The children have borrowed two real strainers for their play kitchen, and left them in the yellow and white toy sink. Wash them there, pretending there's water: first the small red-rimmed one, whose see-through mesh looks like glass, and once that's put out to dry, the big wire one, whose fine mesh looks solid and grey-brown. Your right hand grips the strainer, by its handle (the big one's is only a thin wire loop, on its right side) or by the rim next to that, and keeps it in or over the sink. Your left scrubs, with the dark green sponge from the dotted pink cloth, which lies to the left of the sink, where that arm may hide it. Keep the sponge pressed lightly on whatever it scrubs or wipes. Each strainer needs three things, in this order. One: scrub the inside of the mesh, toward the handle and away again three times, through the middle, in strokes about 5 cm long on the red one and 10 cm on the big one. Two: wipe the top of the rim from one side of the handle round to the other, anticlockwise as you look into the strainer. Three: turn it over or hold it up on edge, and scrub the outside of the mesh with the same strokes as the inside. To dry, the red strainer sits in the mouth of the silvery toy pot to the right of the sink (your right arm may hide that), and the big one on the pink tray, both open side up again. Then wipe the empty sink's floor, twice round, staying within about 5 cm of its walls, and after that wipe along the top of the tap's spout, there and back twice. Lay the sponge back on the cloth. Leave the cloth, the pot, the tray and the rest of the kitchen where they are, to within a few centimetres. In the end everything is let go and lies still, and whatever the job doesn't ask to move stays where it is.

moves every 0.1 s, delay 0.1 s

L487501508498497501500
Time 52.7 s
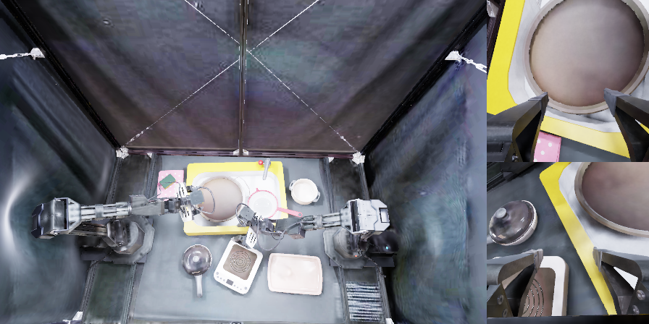C564 R498792307425565509463470412060 L463780340551576539526530408060

L475503516497494503500
L461503526494488504500
L454502532491485503500
L452502532489484501500
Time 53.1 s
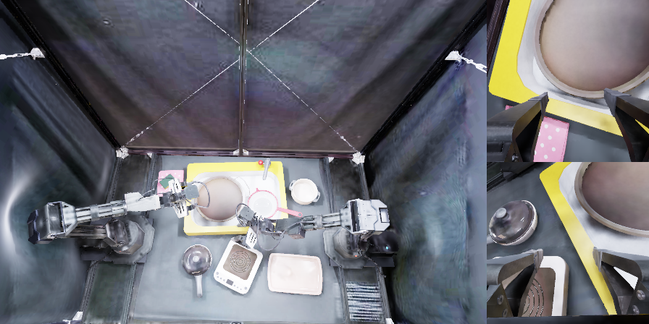C564 R498792307425565509464470412060 L454781346546580539531527409060

L453502531489483499500
L457502529489483497500
L459504527489484496500
L461508526490484495500
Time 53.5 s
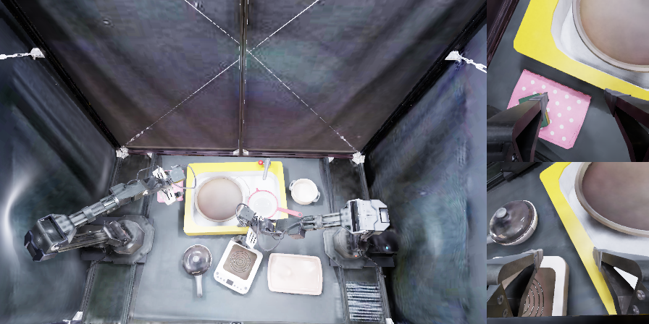C564 R498792307425565509464470412060 L438781357538585537547516413060

L462511526490484493500
L465519524491485494500
L468526521492486494500
L477529515494490496500
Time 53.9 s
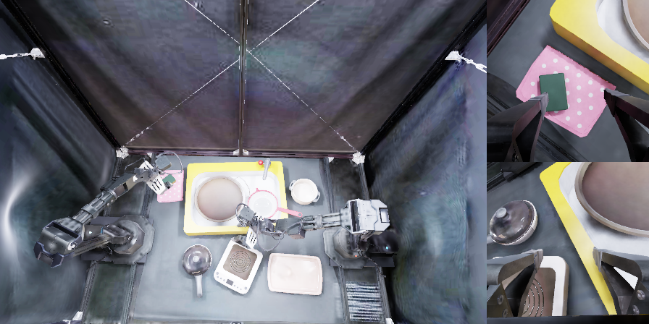C564 R498792307425565509464470412060 L425786365537586534562504422060

L482528512496492498500
L492515508498496499500
L498503507500498499500
L500498505
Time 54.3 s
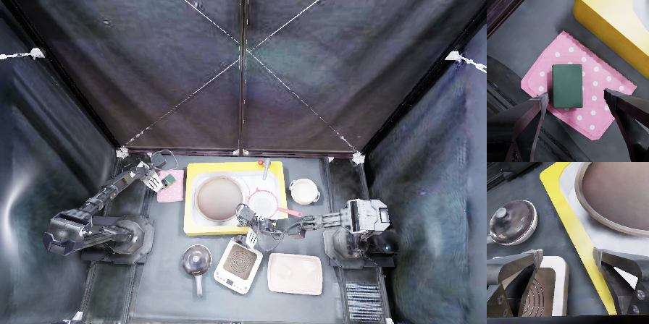C564 R498792307425565509464470412060 L421793369537587533568499427060

L500498504
L500498505
L500498504
L501498504
L501498504
L500498504
L500498504
L500498504
L500498504
L501498504
L500498504
L500498504
L500498504
L500498504
L500498504
L499510505501501499500
L498522505500502499500
L502532506499502499500
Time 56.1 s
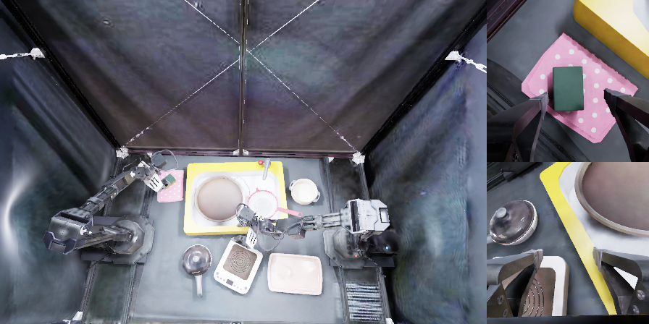C564 R498792307425565509464470412060 L421795370538586534566500425060

L507536508499502499500
L507526510
L507516508500499499500
L506505506
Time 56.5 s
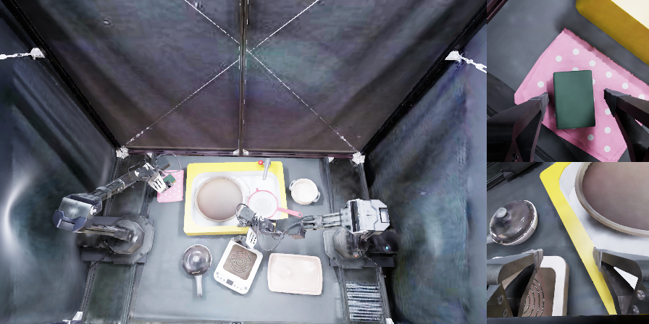C564 R498792307425565509464470412060 L422805373539586532565499424060

L504499506502500499500
L503497505
L502497505
L502497505
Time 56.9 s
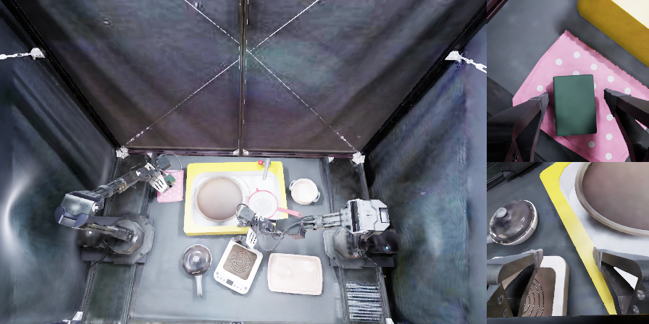C564 R498792307425565509464470412060 L423806373540586533565499424060

L501498504
L501498504
L502498504
L501498504
L501498504
L501498503
L502498503
L501498504
L501498503
L501498503
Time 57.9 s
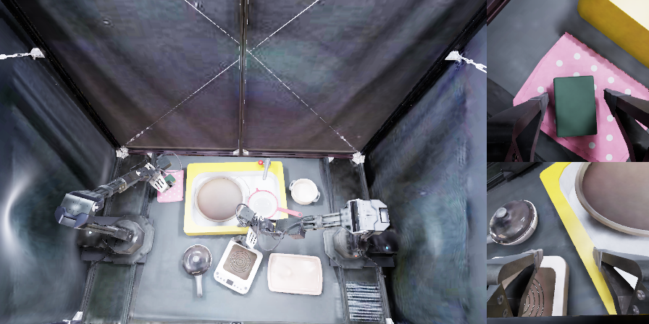C564 R498792307425565509464470412060 L423806374540586533565499424060

L501498503
L501499503
L501499502
L501499502
L501499502
L501499502
L501499502
L501498503
L501499502
L501498502
L501499502
L501499502
R509499504501500499476 L498503498499499500500
R517498507503499497476 L495509494498499501500
R528495510504498496486 L496507495498499501460
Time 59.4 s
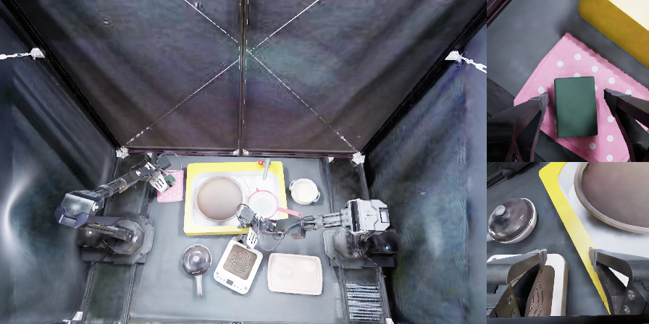C564 R500793307426566509464470412044 L423806374540586533565499424060

R533493514505498496500 L497506495498499500460
R535492514505498496500 L498503497499500500460
R535492514505497496500 L498503497499499500466
R535493513504496497500 L498502497499500500466
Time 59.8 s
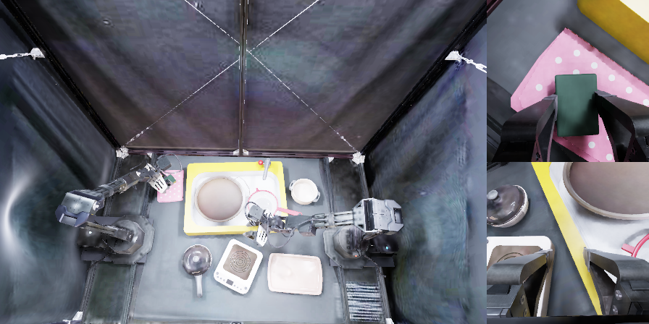C564 R511791310429570510465477409036 L423807373539586532565499424034

R536494513503497498500 L497503497499500500466
R536495512501499499500 L498484502501499498490
R536495513499500500500 L498465507502498495490
R535495512499500500500 L500446505503500495490
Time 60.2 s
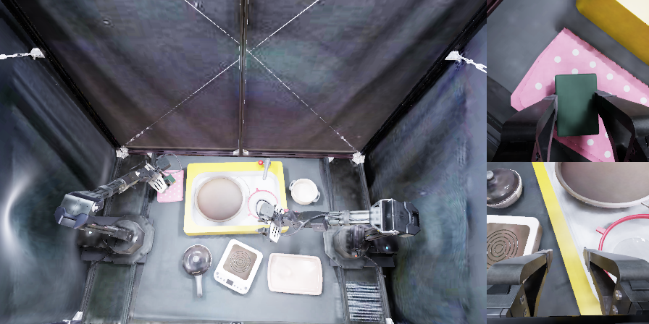C564 R523789314430571510471485405036 L423804373541585532565498424034

R535496512499501501500 L501435504503501497490
R535497511500501501500 L521442495502510498490
R536498511500501501500 L539451489502518499490
R535499511501500502500 L556465483501524498490
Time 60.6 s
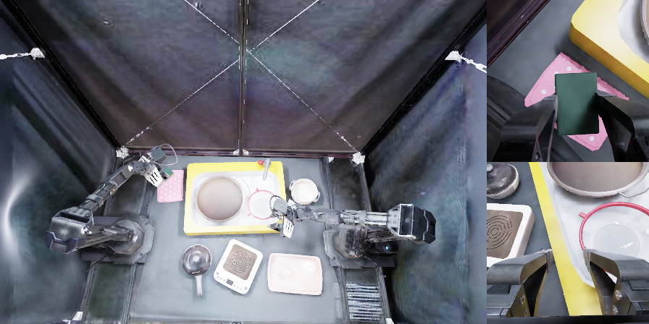C564 R535786317429570510473486405036 L426785372546583532562496421034

R535500511502501503500 L562474482501525497490
R535502510502502504500 L564482482501524496490
R535503509502502505500 L566485482501524494490
R534505509503502505500 L567487482500523493490
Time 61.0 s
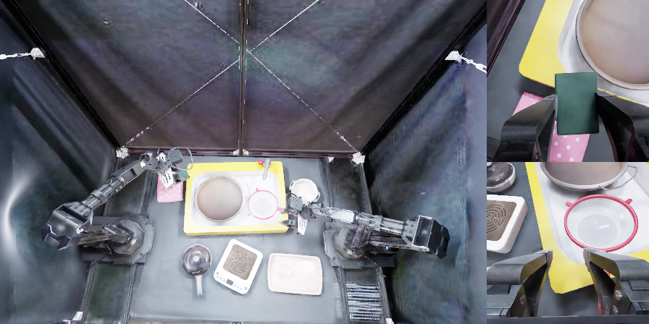C564 R547785321426565514474491404036 L447777365556581517536495407034

R532507508503503505500 L567488483500522493490
R527510507502502504500 L568489482500520492490
R524512505501502503500 L569489481501520491490
R521514504 L568490481501518490490
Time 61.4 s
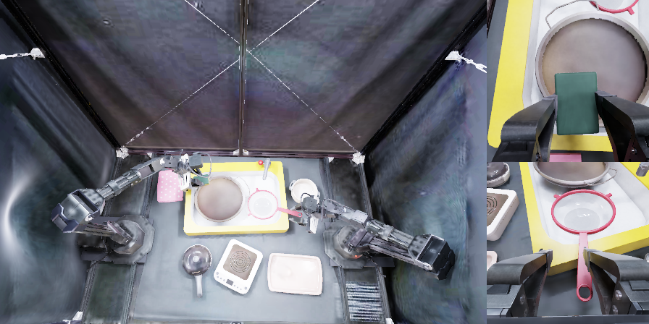C564 R558786324422560519473496404036 L469774358564577500509493401034

R519516503 L568490481501517489490
R516515502498502502500 L568488482502516489490
R515515501497503502500 L568488481502515489490
R511512500496503502500 L565487481502514488490
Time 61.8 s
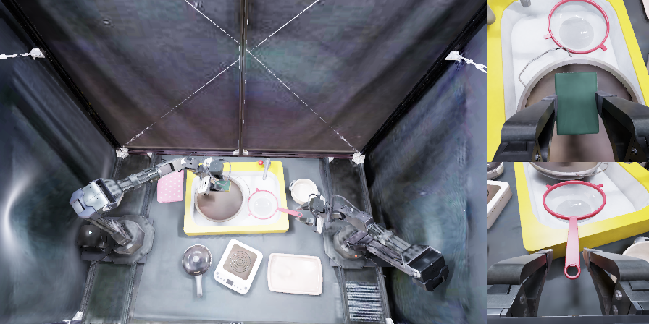C564 R565790326421557522472499404036 L492773351570570486487494401034

R508510499496503502500 L562486483502512488490
R503504500497501502500 L551487486502509489490
R500500500498500502500 L542487488502508491490
L524490493501504494490
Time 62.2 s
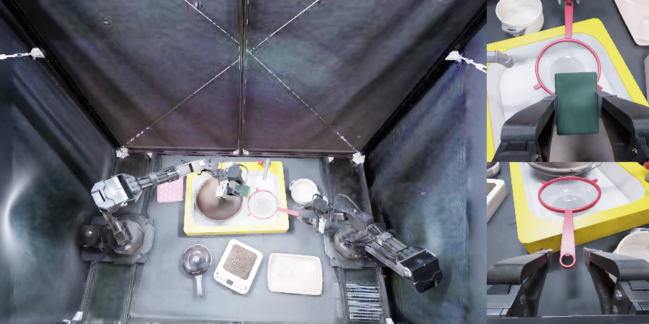C564 R567792327421556524470498405036 L511772345575562477472498404034

L509492497500502497490
L503492500
L503492501
L503490502500500497490
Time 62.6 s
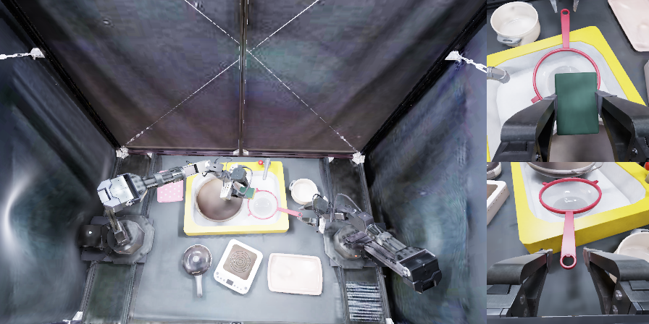C564 R567792327420555523470497405036 L514772343575561475470498405034

L503491501
L503490501
L502491501
L502490502
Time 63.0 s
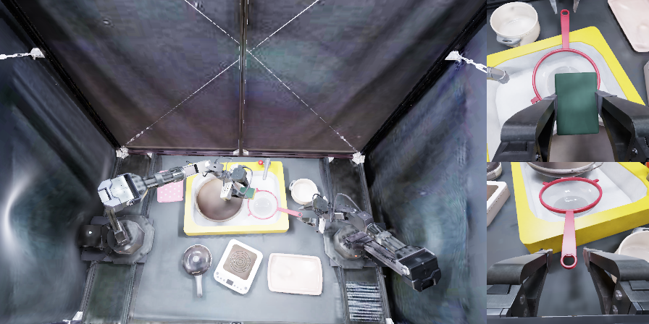C564 R567792327420555523470496405036 L514772343575561475470498405034

L502489501
L502490502
L502491500
L502490501
L502490501
L502490502
L502490501
R498505497501500499500 L502490501
R496510494 L503490500
R492514490502500499500 L502491501
R491516490502501499500 L502491501
R492512494 L502491502
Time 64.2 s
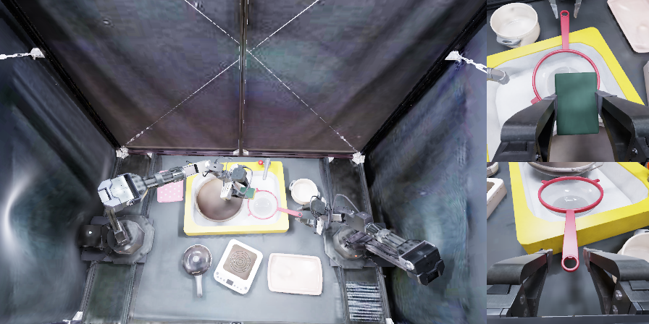C564 R565794326420555525470501405036 L514772343576560475470498405034

R496509496 L502491501
R498503501499502500464 L502491501
R499499503500502501464 L501492502
R499498501500500501478 L502492501
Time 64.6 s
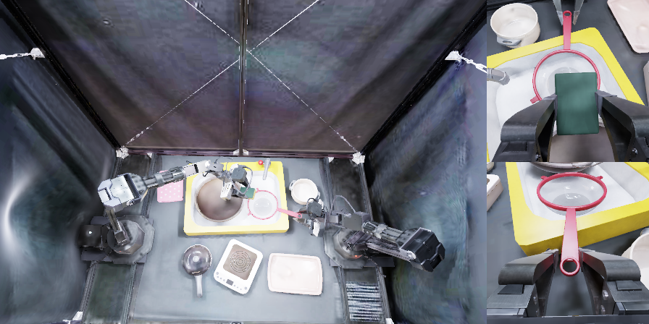C564 R563797326421555527468501405019 L515772343576560475470498405034

R500499500500500500485 L502491502
R499499500500499500485 L502492501
R499498500500500501485 L501492502
L501492502
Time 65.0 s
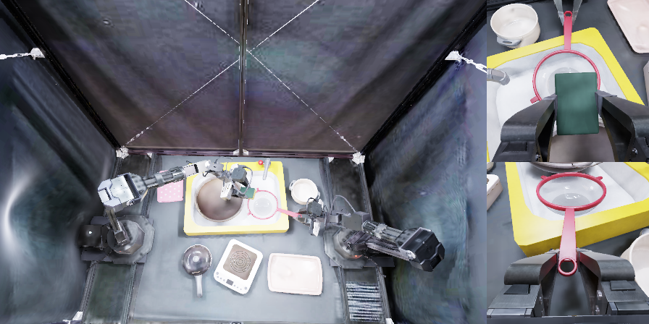C564 R563797326421555527468501405016 L515772343576560475469498405034

L502492501
L502492501
L502492501
L502492501
L502492501
L501492501
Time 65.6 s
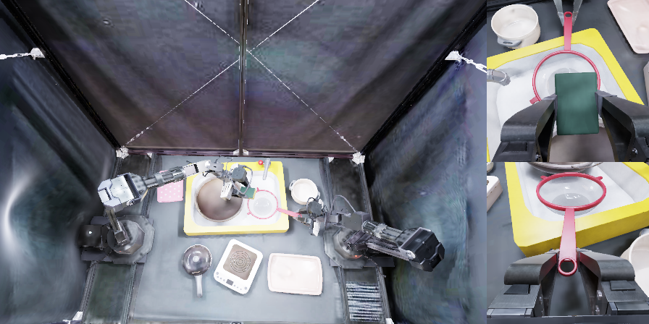C564 R563796326421555527468501405016 L515772343576560475470498405034

L500494500
L500496500
L500496501
L500495500
L500496499
L500496501
L500495500
L500496500
L500496501
L499496500
L499495501
L499496500
L499496500
L499496500
L499497500
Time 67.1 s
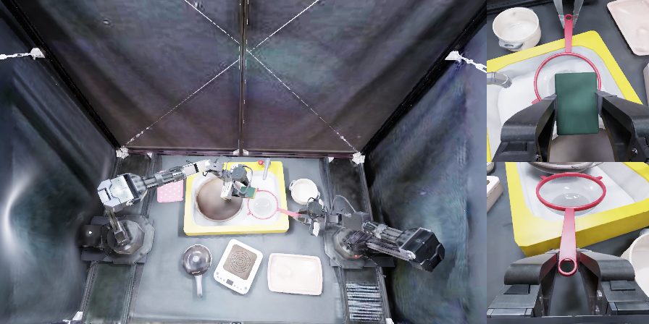C564 R563796326421555527468501405016 L515770343576559475469499405034

hold
hold
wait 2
L515527497504501512490
L531553493508503523490
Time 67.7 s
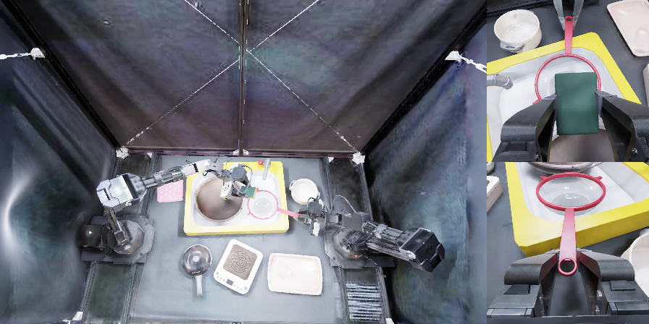C564 R563796326421555527468501405016 L515771344576560475470499405034

L539566489510505527490
L538565487511506526490
L525559494509504518490
L514555498507503512490
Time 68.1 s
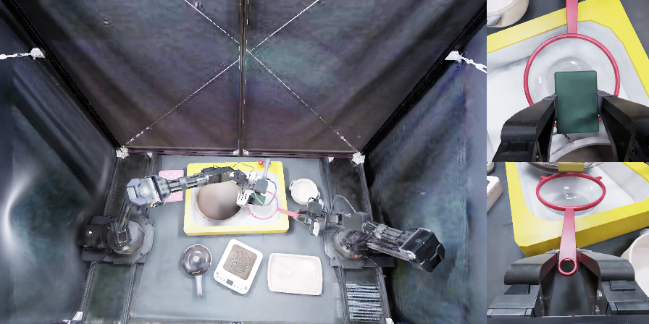C564 R563796326421555527468501405016 L526790340554582480466499406034

L502546501503501507490
L494538501501500505490
L495512503502500504490
L495494506504500505490
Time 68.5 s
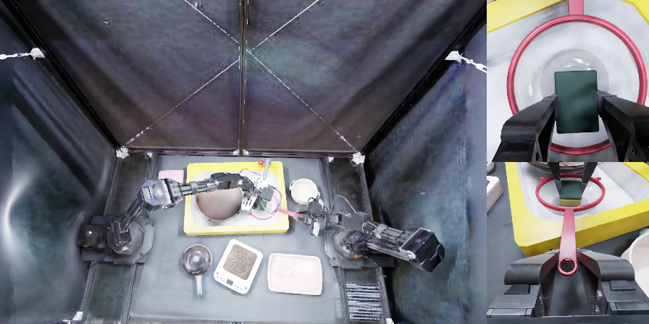C564 R563796326421555527468501405016 L528803340547586483465501406034

L498507503500499501490
L502519504497498495490
L512518501495498489490
L518516499493498486490
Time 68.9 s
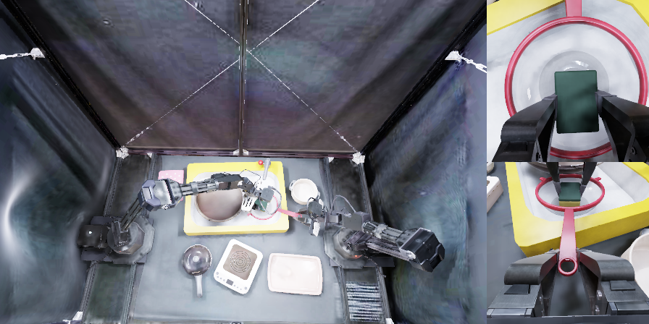C564 R563796326421555527468500405016 L529803339550585482464501407034

L519505497493498485490
L519496494493498485490
L512488496494498488490
L508479497496498490490
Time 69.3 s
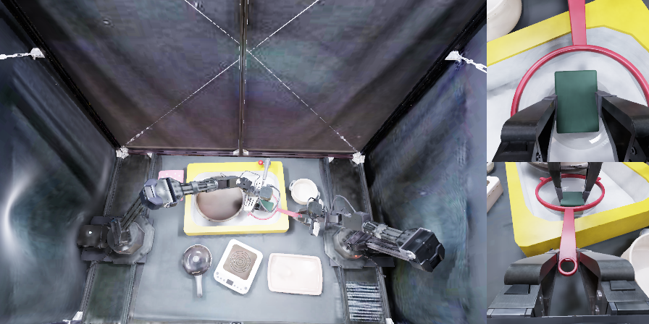C564 R563796326421555527468500405016 L536802338565572476464501407034

L502497497500499501490
L497514497504500510490
L488516500507501516490
L481514504508502518490
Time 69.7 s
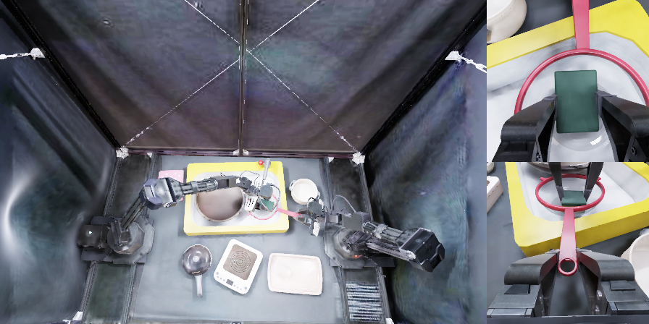C564 R563796326421555527468500405016 L536802338564574477466500406034

L477504507508502517490
L476494510508501515490
L482491509506501511490
L490490507505501507490
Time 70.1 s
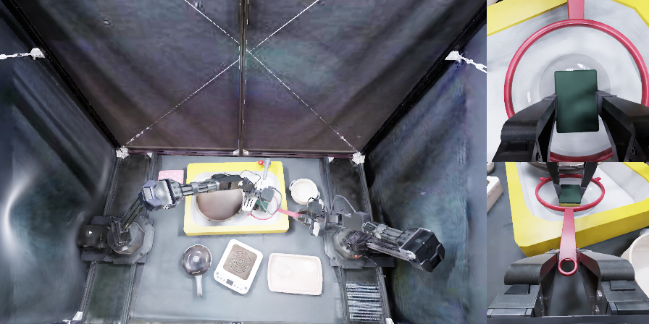C564 R563796326421555527468500405016 L529803339548586482465500406034

L498505505500499500490
L502519504497498495490
L512519500495498489490
L518515498493498486490
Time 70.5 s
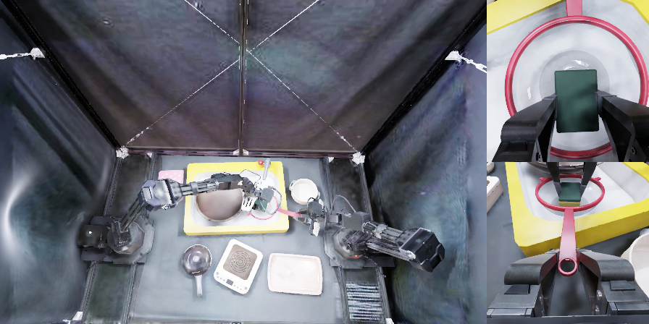C564 R563796326421555527468500405016 L529804339550585482464501407034

L519505497493498485490
L519497494492498485490
L513486495494498488490
L509479496496498490490
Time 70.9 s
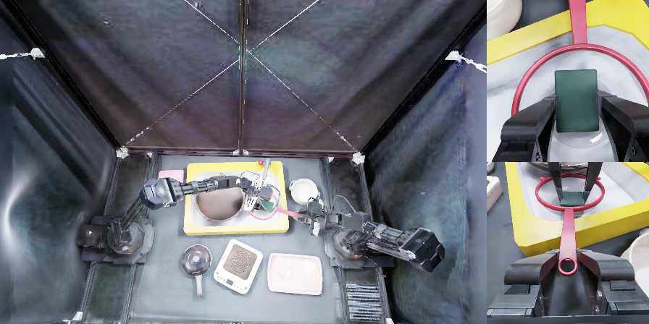C564 R563796326421555527468500405016 L536802338565572476464501407034

L502497496501499501490
L497514496504501510490
L488516500507502515490
L481513504508502517490
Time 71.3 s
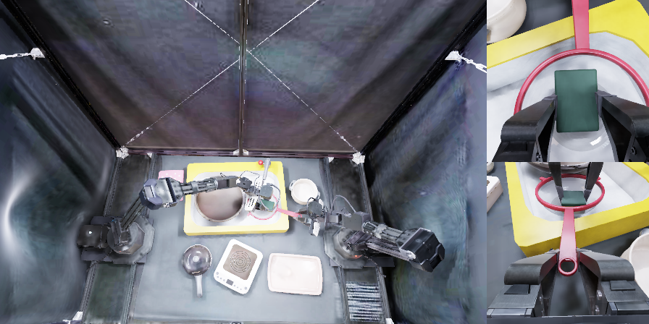C564 R563796326421555527468500405016 L536802338563574477466500406034

L477504507508501517490
L476494510508500516490
L483490508506501511490
L490490506505501507490
